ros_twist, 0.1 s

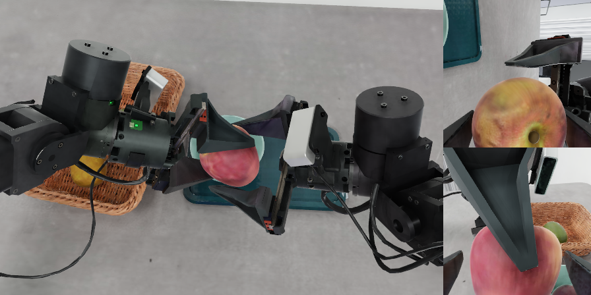R 330 -20 180, 22 93 -28, 97 -23 -1, 90. L 329 -19 183, 10 -90 -42, 0 -42 91, 72. Camera 72 -20 608, 54 2 -84, 4 -100 0

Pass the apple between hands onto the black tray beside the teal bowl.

right_twist: {linear: {x: -0.002, y: 0.002, z: 0.003}, angular: {x: 0.00, y: 0.00, z: 0.00}}
right_gripper: {position: 0.087}
left_twist: {linear: {x: 0.000, y: 0.000, z: 0.000}, angular: {x: 0.00, y: 0.00, z: 0.00}}
left_gripper: {position: 0.031}
